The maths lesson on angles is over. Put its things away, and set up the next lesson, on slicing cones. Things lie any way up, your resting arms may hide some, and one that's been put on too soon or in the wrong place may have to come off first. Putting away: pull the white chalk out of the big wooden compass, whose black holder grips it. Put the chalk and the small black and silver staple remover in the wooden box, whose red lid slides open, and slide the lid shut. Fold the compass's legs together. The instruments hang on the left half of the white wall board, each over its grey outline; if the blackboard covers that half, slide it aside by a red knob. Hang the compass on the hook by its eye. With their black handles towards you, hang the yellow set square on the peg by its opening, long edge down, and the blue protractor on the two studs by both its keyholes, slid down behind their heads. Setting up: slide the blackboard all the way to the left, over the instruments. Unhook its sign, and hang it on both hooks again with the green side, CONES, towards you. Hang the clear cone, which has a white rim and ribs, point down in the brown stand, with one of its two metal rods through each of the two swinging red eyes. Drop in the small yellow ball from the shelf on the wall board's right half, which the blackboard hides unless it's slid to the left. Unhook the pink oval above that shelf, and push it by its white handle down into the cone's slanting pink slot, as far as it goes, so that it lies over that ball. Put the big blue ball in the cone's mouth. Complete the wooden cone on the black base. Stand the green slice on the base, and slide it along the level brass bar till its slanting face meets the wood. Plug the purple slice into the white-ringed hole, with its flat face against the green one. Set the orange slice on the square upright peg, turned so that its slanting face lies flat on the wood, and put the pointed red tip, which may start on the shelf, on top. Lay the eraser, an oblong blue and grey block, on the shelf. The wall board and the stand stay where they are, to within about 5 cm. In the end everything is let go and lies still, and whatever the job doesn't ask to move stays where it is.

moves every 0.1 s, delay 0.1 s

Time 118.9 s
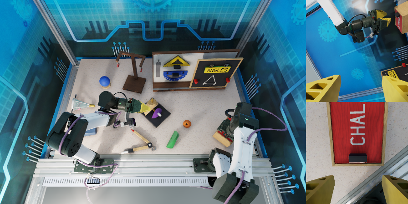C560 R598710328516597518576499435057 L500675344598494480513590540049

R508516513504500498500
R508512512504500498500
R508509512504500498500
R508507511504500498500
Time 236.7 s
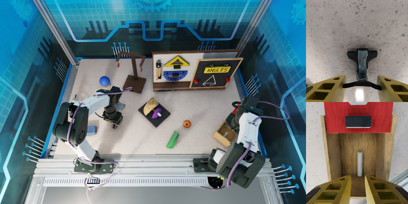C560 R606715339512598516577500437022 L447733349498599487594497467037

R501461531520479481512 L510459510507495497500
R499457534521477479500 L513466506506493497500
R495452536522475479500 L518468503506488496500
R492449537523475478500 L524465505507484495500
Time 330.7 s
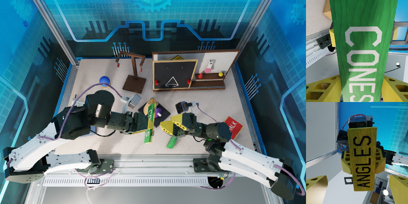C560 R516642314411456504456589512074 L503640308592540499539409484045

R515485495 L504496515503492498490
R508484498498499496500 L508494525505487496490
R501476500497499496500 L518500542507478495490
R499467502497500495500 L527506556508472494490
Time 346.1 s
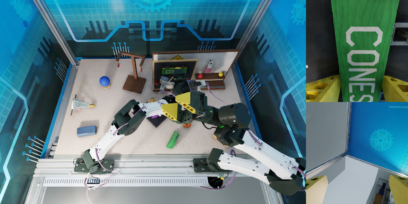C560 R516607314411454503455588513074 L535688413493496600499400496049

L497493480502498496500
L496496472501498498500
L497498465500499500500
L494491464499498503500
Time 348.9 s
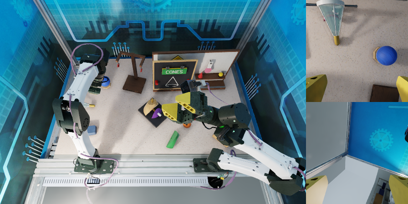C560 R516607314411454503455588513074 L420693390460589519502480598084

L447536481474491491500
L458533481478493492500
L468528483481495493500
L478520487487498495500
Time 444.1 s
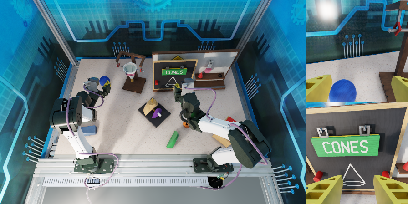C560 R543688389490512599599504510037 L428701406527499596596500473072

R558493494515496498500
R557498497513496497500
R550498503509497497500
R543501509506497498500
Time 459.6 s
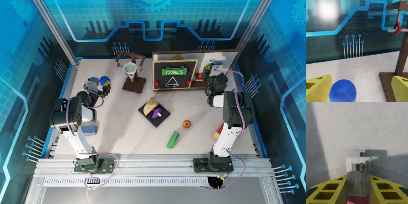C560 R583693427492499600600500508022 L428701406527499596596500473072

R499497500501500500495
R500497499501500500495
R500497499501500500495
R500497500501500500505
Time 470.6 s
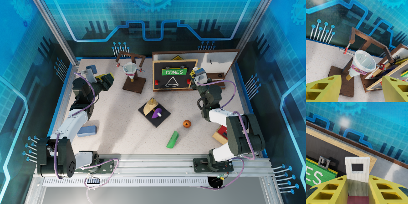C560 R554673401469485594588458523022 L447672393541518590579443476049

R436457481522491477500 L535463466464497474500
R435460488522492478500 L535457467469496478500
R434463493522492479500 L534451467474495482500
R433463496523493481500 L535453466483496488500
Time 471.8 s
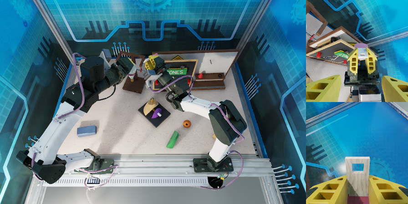C560 R496645393435459564554416502022 L480637375554531578552415498049

R487496502503497498500 L510502513
R490499501501497499500 L506492507503498499500
R490500501501497499500 L504485502504498498500
R490500501500497499500 L502482501505499497500
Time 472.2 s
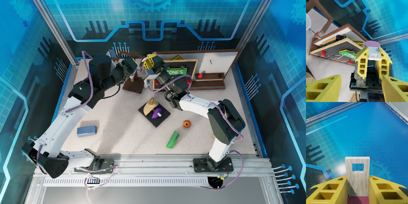C560 R495643394435458563553415499022 L482642378553537577555416502049

R490500501500497499500 L502482501505499497500
R490500501500497499500 L502484501505499497500
R490500501500497499500 L502484501505499497500
R490500501500496499500 L502484501505499498500
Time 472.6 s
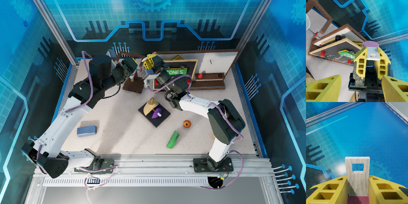C560 R495643394435458563553415499022 L483642378553536577555416502049

R490500501500496499500 L502485501504499498500
R490500501500496499500 L501485501504499498500
R490500501500497499500 L501485501504499498500
R490500501500497499500 L502486501504499498500
R491500500500497499500 L501486501504499498500
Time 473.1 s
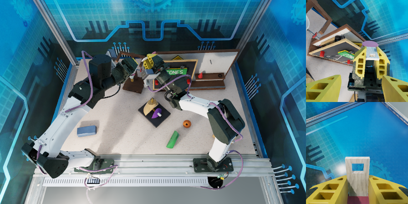C560 R495643394435458563553415499022 L483641378553536577554416502049

R492501500500497499500 L502486501504499498500
R492501501500497499500 L501486501504499498500
R492501501 L501486501504499498500
R492501500 L501486501504499498500
R493500500 L501486501504499498500
R493500500 L502486501504499498500
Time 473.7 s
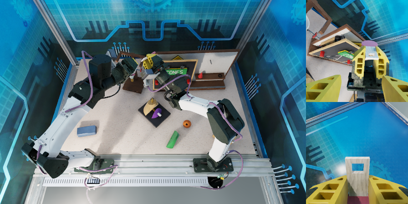C560 R494643394434458563553415499022 L483641378553536577554416502049

R493500500 L502487501504499498500
R493500500 L502490501503499498500
R493500500 L501494500
R494501500 L501494500
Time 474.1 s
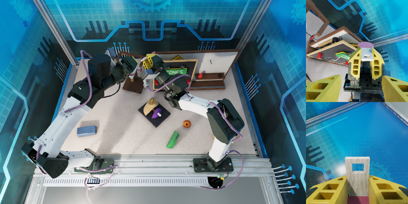C560 R494643394434458563553415499022 L483639379553534578553415500049

R495502500 L501495500
R497502500 L501495500
R498502500 L501495500
R498501501 L501495500
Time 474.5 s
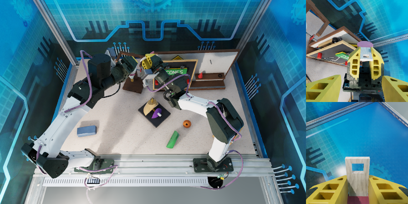C560 R493643394433458561553415499022 L483639379553533578553415501049

R498501501 L501495500
R499501501 L501495500
R499502501 L501496500
R498503501 L500497500
R499503501 L500497500
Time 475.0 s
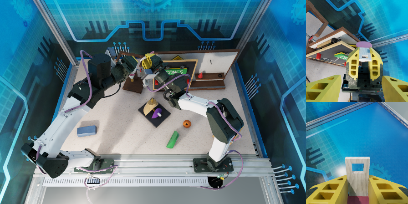C560 R493643394433458561553415499022 L483638379553533579553415500049

R499503501 L500498500
R499503501 L500498500
R499502501
R499503501 L500498499
R499502501
R499502501
R499502501
R499502501
R499503501
R499503501
R499502501
R499502501
R499502501
R499502501
R499503501
R499504502
R500505504498501500500
R501505506
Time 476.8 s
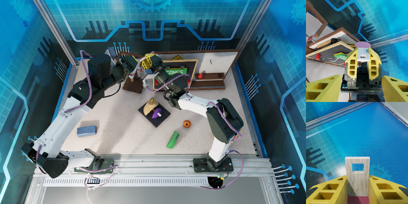C560 R492643394433458561552415499022 L483638379552532579553415500049

R501504505
R502502504
R502501503
R503500502
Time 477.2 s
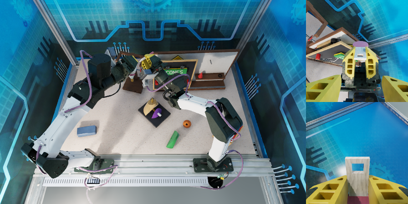C560 R492644394432459561552415500022 L483638379552532579553415500049

R503500503
R503500503
R503500503
R503500503
R503500503
R503500502
R502500502
R502500502
R502500502
R502500502
R502500502
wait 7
L503499504501500500500
L506499509502500499500
L512504517
L516510523500500501500
L516515523
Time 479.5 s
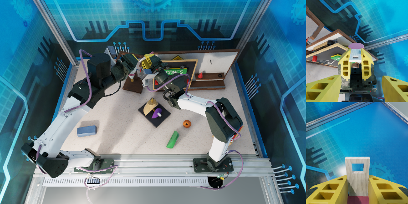C560 R492644394432459561552415501022 L483636379553529580551414497049

L515518522497500502500
L512517519
L512514518
L511513516
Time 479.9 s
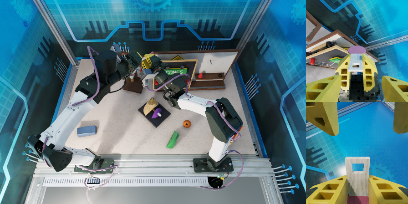C560 R492644394432459561552415501022 L487639385553530579552415498049

L510513514
L509513513498500502500
L509513513
L509514514498500502500
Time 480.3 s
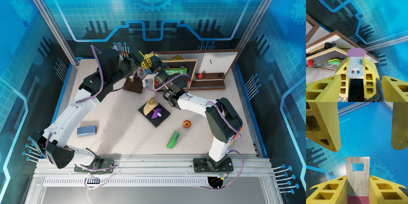C560 R492644394432459561552415501022 L489640388553530579552415498049

L509515514497501502500
L508515512497501502500
L506513509498500502500
L505513507
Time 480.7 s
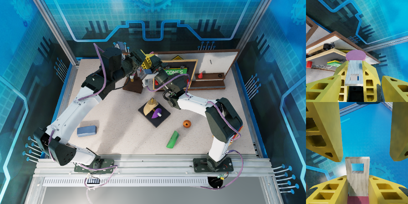C560 R492644394432459561552415501022 L490640390553531579552415498049

L504512507
L504513506498501502500
L504513506497500502500
L504514506497500502500
L504514506497500502500
L504514506497500502500
L504514506497500502500
L504514506497501502500
L504513506498500502500
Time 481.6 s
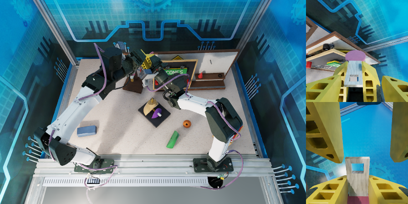C560 R492644394432459561552415501022 L491641390553531579552415498049

L503509504
L501506503
L501506502
L501506502
L501506502
L501506502
L501506502
L501506502
L501506502
L501506502
L501506502
L501506502
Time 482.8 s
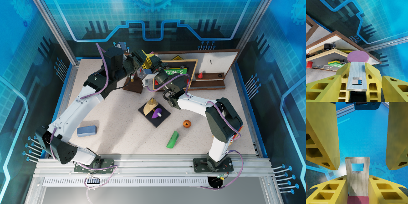C560 R492644395432459561552415501022 L491642391553531579553415499049

L500505501
L500504500
L500503500499501501495
L500503500499501501495
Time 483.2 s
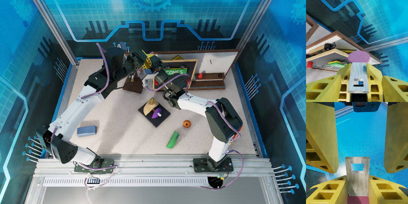C560 R492644395432459561552415501022 L492643391553532579553415499048

L500503500499501501490
L500503499499501501490
L499502499500501500490
L499502499500501500490
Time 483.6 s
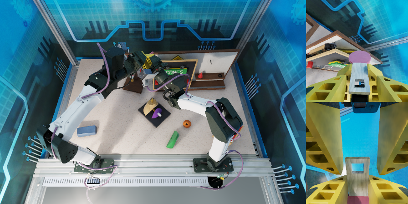C560 R492644395432459561552415501022 L492643392553532579553415499035

L499502499500501500490
L499502499499501501490
L499502499499501501490
R500502500 L500502498499501500490
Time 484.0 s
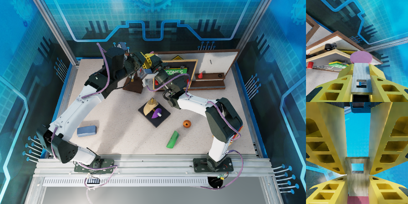C560 R492644395433459561553415500022 L492643392552532579553415500022

R500502500 L500502498499501500490
R500502500 L500502498500501500495
R500502500 L500502499499501501495
R500502500 L500502499499501500495
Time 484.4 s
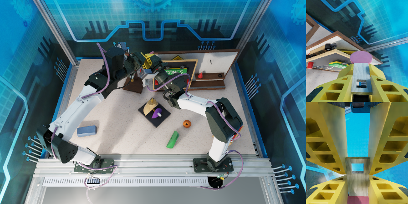C560 R492644395433459561553415500022 L492643392552532579553415499021

R500502500 L500502499499501500505
R500502500 L500502499
R500502500 L500502499
R500502500 L500502499
R500502500 L500502499
R500502500 L500502498
R500502500 L500502498
R500502499 L501502498
R500502500 L501502498
R500502500 L501502498
L501502498
L501502498
R500502499 L501502498
L501502498
L501502498
L501502498
R500502500 L500502498
L500502498
L501502498
L501502498
L501502498
R500502500 L500501498
L501502498
L501502498
R501500500500500500521 L501501498
R501499499501500500521 L500501498
R507494492503500502512
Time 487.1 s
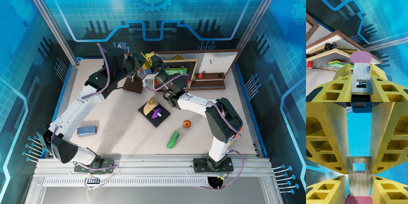C560 R492645395433459561552415501035 L492643392553532578553415499021

R513488484506500504500
R517490480506499504500
R521490477505499504500 L499497501
R523493476504499503500 L499494502504499500500
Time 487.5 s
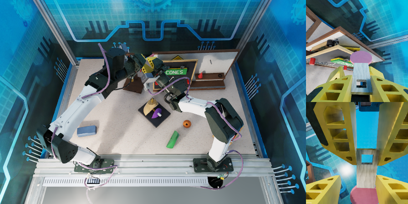C560 R494650392432462562551414502041 L492645391554535577554416501021

R523495476504499503500 L498494502504499502500
R520486479506499504500 L490498501507499507500
R517478481507499506500 L481502499509499512500
R513469485509499507500 L472513496510500521500
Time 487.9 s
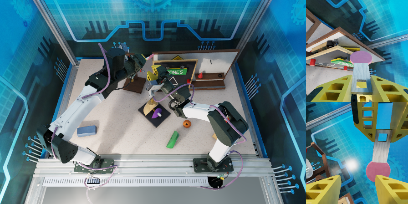C560 R499659389431468565547412507041 L492646391554535577556417499021

R511467487509499507500 L464517494512501527500
R509466489509498507500 L458520492514502533500
R508467489508498506500 L455526492514503538500
R508468489508498506500 L454533492513504541500
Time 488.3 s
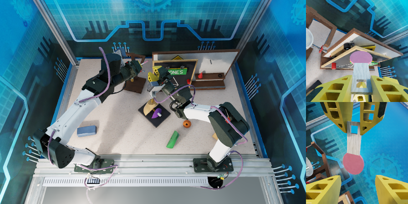C560 R500659388432467565548412506041 L484653389548541578573433490021

R507469489508498506500 L453537492511505542500
R507470490508498506500 L452538492509505541500
R507471490507498506500 L451536492508505539500
R507471490507498506500 L455529492506504534500
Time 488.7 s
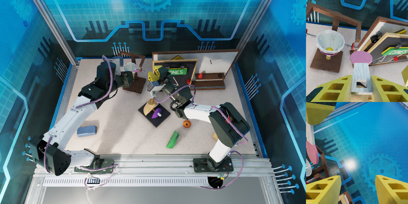C560 R500658388432467565548412505041 L472666386537550578591465479021

R506471490507498506500 L460524492505503530500
R506471490507498506500 L470514496505502523500
R506471490507498506500 L475508498505501517500
R506471490507498506500 L482510506503500513500
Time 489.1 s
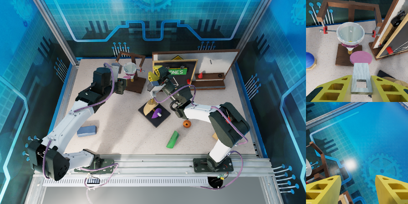C560 R501658388432467565548412505041 L464674384529556578596489473021

R506471490507498506500 L486513514502498510500
R506473490507498505500 L491513516501498507500
R504480493506499504500 L493516518500497505500
R501489497503499502500 L493511513501497504500
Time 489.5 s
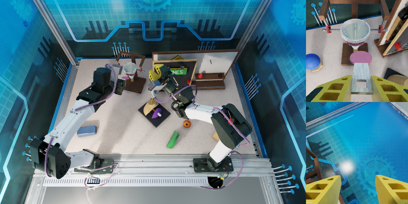C560 R502653386433461563551414502041 L462678386526558577596496471021

R499496499 L493504509502497503500
R499498500 L493500506502497503500
R499498500 L493500505502497503500
R499498500 L492501505502496503500
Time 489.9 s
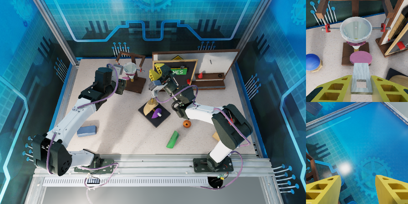C560 R502651385433459562552415501041 L462680388526558577596497471021

R499498500 L492501505502496503500
R499498500 L492501505502496503500
R499498500 L493501505501497503500
R500498500 L493502504501497503500
R500498501 L493502504501497503500
R500498501 L493502504501497502500
R500498501 L493502504501497502500
R500498501 L493502504501497502500
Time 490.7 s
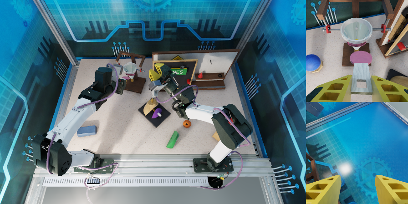C560 R502651385433459562552415501041 L462679388525558577596497471021

R500498501 L493502504501497502500
R500498500 L493502504501497502500
R500498500 L493502504501497502500
R499498500 L494502503501497502500
R499498500 L496501502
R499498500 L498501501
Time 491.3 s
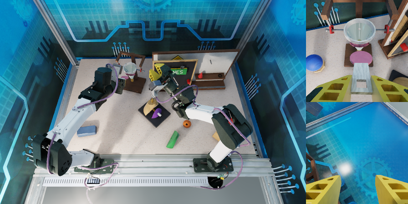C560 R502651385433459562552415501041 L460679389523557578596498473021

R500498500 L498501501
R500498500
R500498500
R500498500
R499498500
R500498500
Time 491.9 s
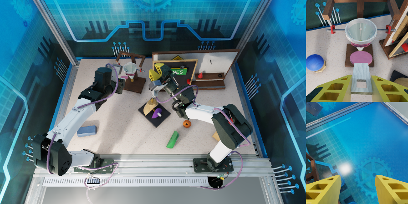C560 R502651385433459562552415501041 L460680389523557579596499473021

R500498500
hold
R499498500
R499498500
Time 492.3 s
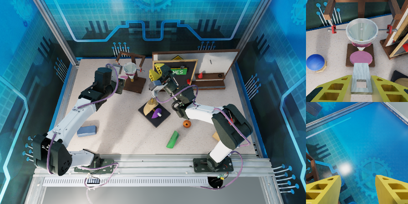C560 R502651385433459562552415501041 L460680389522557579597499474021

R500498500 L502502504
R500498500 L503503506
R499498500 L503502506
L503501506
L503499507
